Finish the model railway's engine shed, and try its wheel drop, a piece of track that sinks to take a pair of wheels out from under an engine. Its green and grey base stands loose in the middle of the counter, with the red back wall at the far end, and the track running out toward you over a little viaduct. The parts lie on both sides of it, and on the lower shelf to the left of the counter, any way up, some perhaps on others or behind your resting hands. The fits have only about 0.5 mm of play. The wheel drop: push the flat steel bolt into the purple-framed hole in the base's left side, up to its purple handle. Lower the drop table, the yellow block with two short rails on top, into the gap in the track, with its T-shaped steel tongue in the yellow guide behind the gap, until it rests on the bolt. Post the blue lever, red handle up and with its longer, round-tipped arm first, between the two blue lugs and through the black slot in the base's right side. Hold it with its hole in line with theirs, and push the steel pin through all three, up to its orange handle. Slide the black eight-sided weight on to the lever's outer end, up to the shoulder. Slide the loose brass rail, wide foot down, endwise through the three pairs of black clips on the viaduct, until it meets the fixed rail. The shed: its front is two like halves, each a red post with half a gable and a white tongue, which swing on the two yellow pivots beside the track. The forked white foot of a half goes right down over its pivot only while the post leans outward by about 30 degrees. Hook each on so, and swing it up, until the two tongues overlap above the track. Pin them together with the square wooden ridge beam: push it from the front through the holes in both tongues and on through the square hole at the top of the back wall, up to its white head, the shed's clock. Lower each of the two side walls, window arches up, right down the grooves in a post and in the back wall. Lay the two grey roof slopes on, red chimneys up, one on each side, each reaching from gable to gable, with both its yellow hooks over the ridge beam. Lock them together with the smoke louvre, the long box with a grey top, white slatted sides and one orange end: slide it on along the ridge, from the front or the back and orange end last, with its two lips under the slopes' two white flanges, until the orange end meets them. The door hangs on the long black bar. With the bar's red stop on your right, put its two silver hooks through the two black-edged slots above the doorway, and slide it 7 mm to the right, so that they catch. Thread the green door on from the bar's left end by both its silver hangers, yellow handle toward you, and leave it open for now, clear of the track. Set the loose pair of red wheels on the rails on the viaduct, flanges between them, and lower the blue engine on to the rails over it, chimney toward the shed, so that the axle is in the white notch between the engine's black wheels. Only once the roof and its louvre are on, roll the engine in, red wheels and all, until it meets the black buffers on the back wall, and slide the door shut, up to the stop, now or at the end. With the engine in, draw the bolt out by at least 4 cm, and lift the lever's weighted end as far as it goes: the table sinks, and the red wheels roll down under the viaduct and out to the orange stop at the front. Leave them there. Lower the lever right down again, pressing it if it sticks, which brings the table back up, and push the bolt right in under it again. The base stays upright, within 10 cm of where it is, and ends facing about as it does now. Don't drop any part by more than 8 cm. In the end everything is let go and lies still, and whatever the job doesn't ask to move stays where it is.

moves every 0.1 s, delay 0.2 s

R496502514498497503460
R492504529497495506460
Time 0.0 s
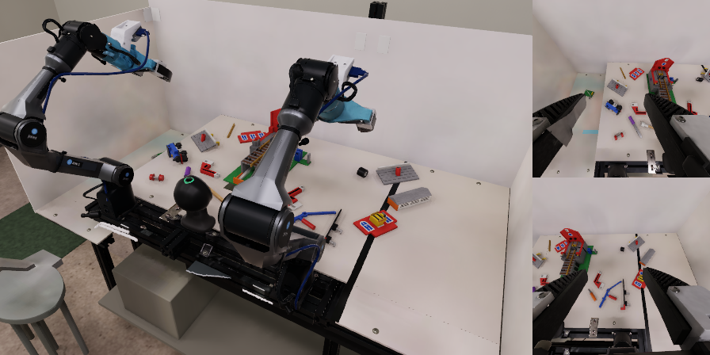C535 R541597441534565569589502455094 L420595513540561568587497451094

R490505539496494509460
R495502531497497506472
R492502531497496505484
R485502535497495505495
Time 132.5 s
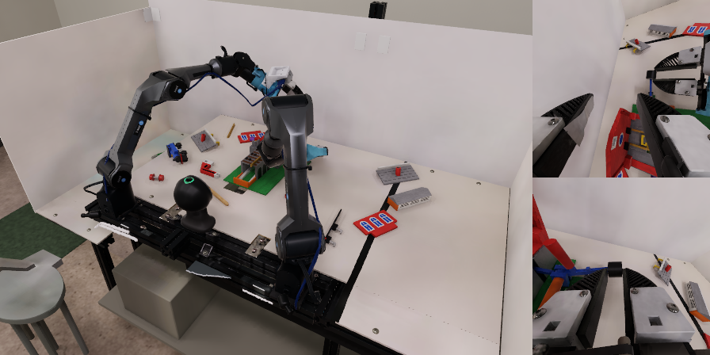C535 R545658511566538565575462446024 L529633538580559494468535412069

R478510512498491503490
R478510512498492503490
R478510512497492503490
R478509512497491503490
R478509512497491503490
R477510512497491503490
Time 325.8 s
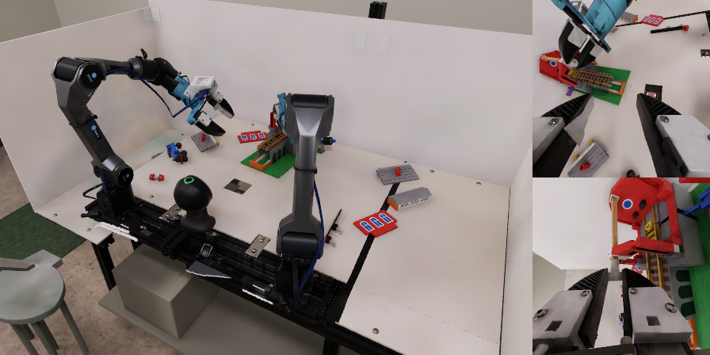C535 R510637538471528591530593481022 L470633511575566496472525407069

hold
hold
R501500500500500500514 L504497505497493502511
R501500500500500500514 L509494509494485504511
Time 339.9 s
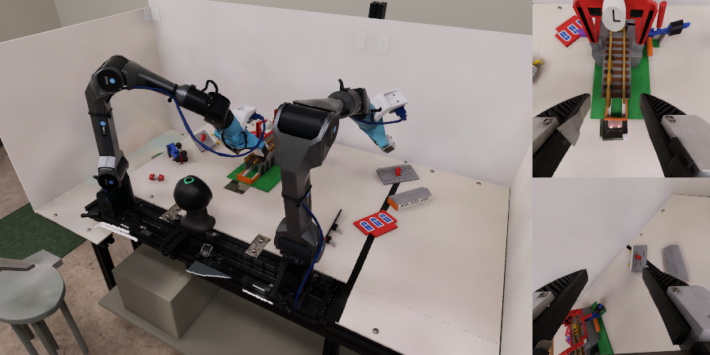C535 R581624485551558563537551422093 L488654500532582548585497448079

R517531472496519517500 L501497501
R514530471496519517500 L502497501
R512529470496519516500 L502497501
R509528470496519516500 L502497501
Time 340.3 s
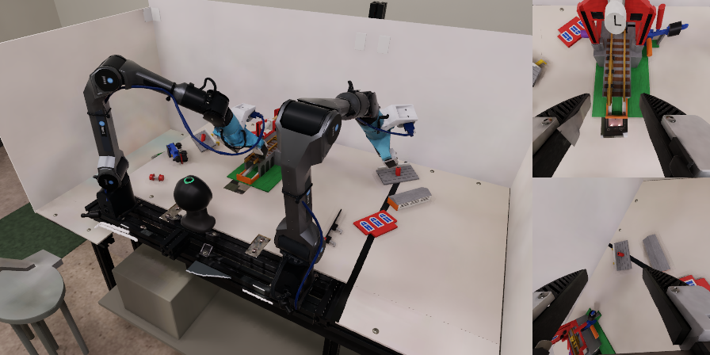C535 R586632477552569550515551415093 L487652499532582548585497448079

R508528470497519516500 L502498501
R505527469497519516500 L501499501
R503527469496519516500
R501526469496520517500
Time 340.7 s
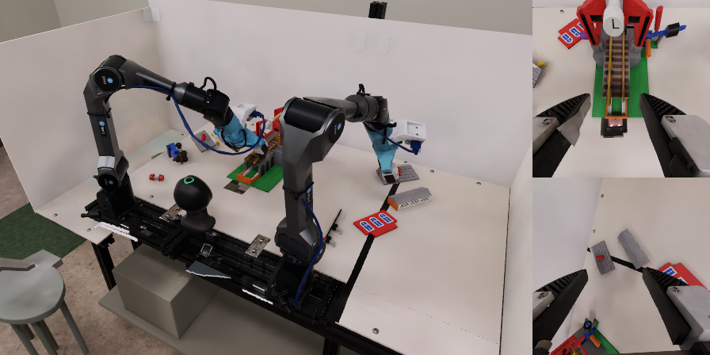C535 R589642466547581535485546413093 L488652499532582548585498447079

R499525470496520517500
R497524470497520516500
R495523471497520516500
R493522471496520516500
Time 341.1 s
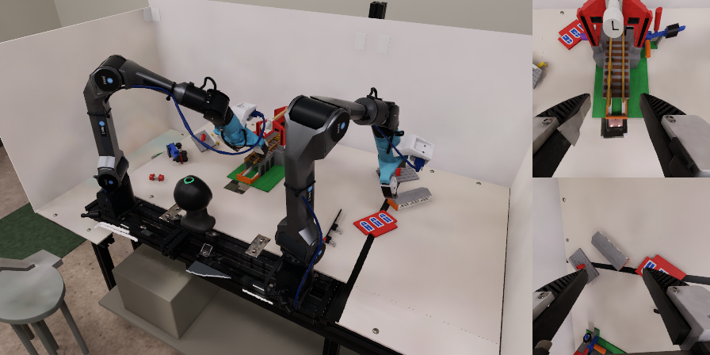C535 R589649457540589523463539416093 L488651500532581548585498447079

R491521471496520517500
R489519472496520517500
R488517474497519516500
R490512483498514511500
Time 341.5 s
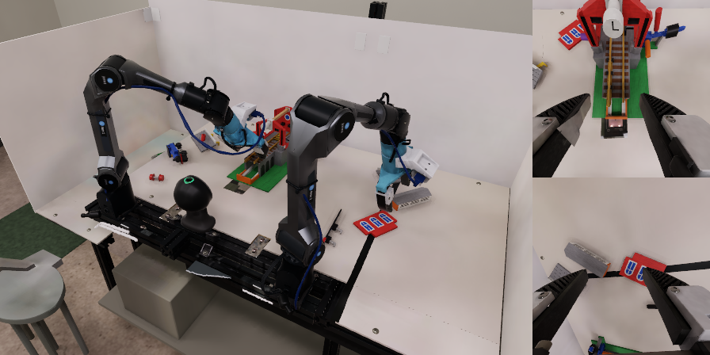C535 R587656446527596511438526426093 L488651500532581549585498447079

R490511485498513511500
R490510485497512511500
R490510485497512511500
R492508488498510508500
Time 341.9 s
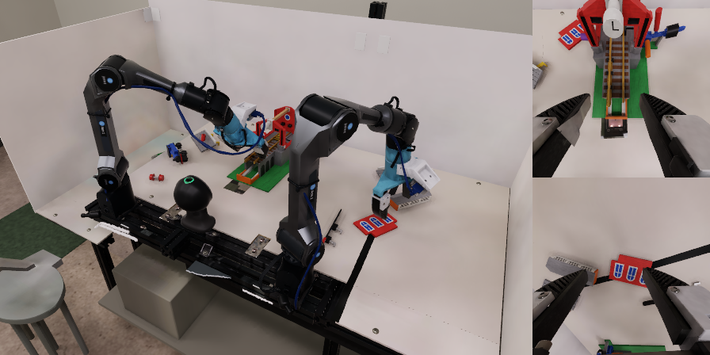C535 R584659441516598506425517436093 L488651500532581549585498447079

R493507491498509507500
R493506492498508507500
R492506491498508507500
R492506491498508507500
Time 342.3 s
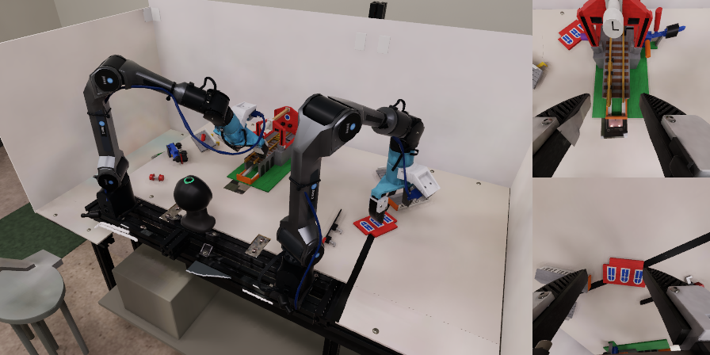C535 R582661437509600503418510443093 L488651500532581549585498447079

R492506491499508507500
R492506491498508507500
R494505494499506506500
R495504496499504504500
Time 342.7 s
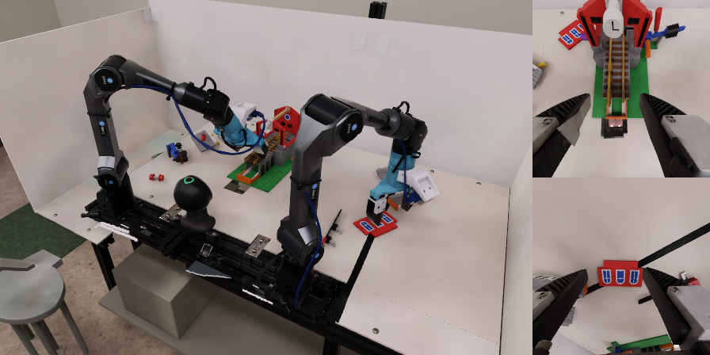C535 R581662435504600502414505449093 L488651500532581549585498447079

R497503497499503503500
R497503498499502503500
R497503498499502503500
R497503498499502502500
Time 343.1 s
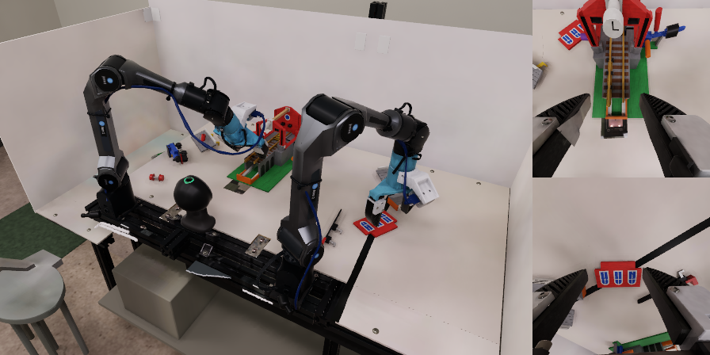C535 R580662434502600501413502451093 L488651500532581549585498447079

R498502499
hold
hold
hold
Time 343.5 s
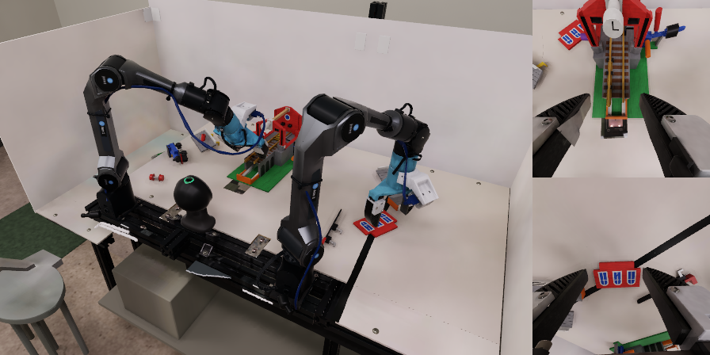C535 R580662434501600501412501452093 L488651500532581549585498447079

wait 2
R500509500
R500517501
R500519501
R501518502
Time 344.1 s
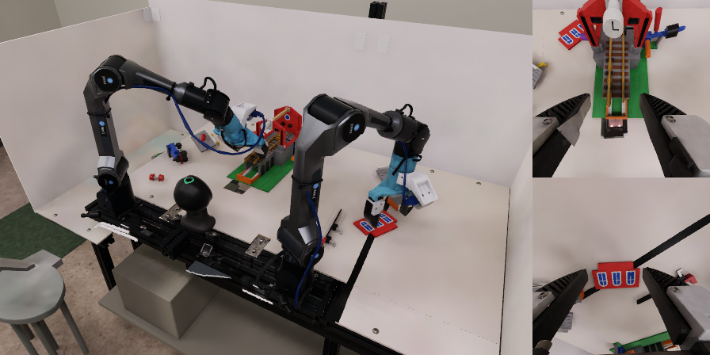C535 R579664433500600500412500452093 L488651500532581549585498447079

R501515502
R501513502
R501512501
R501509501
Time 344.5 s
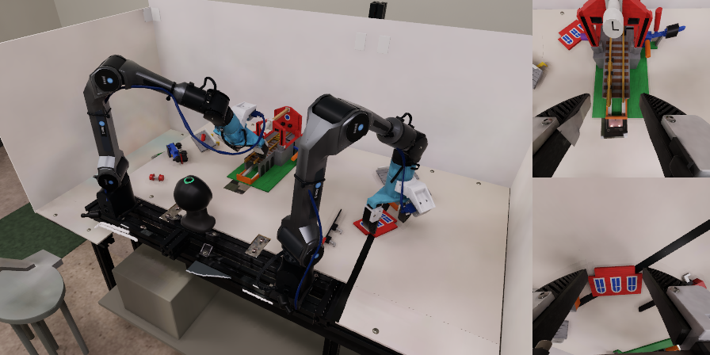C535 R579669434499600500412500453093 L488651500532581549585498447079

R501508501
R500509501
R500510501
R500509501
